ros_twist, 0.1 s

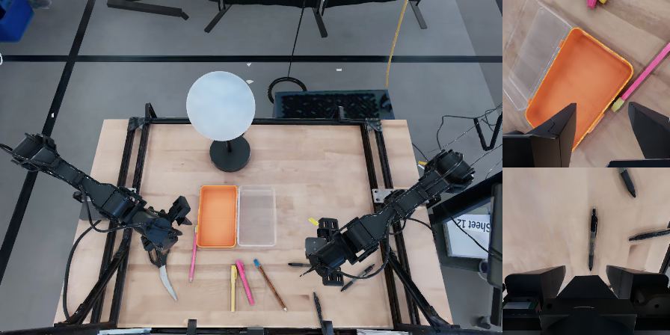R -158 -195 108, -4 22 -98, -100 3 4, 57. L -85 210 137, 3 -55 -84, -55 69 -47, 40. Camera -296 2 1033, 41 1 -91, 1 -100 -1

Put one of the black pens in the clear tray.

right_twist: {linear: {x: -0.052, y: 0.006, z: -0.051}, angular: {x: -0.59, y: -0.17, z: -0.11}}
right_gripper: {position: 0.056}
left_twist: {linear: {x: -0.108, y: -0.015, z: -0.071}, angular: {x: 1.02, y: -0.21, z: -0.98}}
left_gripper: {position: 0.039}
